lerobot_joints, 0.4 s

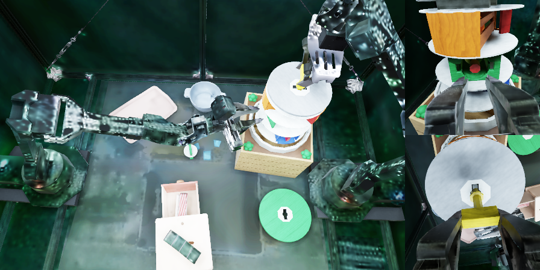R joints -37 -7 -29 2 126 149, 153 -240 422, -1 -1 -100, -100 6 1, 42. L joints 8 22 4 -26 -29 23, 125 -159 271, 32 -95 -2, -95 -32 -1, 23. Camera -232 -27 927, 41 2 -91, 5 -100 1
{"right_j1.pos": -37.1, "right_j2.pos": -6.5, "right_j3.pos": -29.3, "right_j4.pos": 1.7, "right_j5.pos": 125.7, "right_j6.pos": 149.1, "right_grip.pos": 67, "left_j1.pos": 8.2, "left_j2.pos": 22.5, "left_j3.pos": 4.5, "left_j4.pos": -25.8, "left_j5.pos": -29.3, "left_j6.pos": 23.1, "left_grip.pos": 36}

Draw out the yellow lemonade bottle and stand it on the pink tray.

{"right_j1.pos": -37.1, "right_j2.pos": -6.5, "right_j3.pos": -29.3, "right_j4.pos": 1.6, "right_j5.pos": 125.6, "right_j6.pos": 149.1, "right_grip.pos": 0, "left_j1.pos": 8.7, "left_j2.pos": 26.9, "left_j3.pos": -3.2, "left_j4.pos": -28.2, "left_j5.pos": -26.4, "left_j6.pos": 26.0, "left_grip.pos": 38}
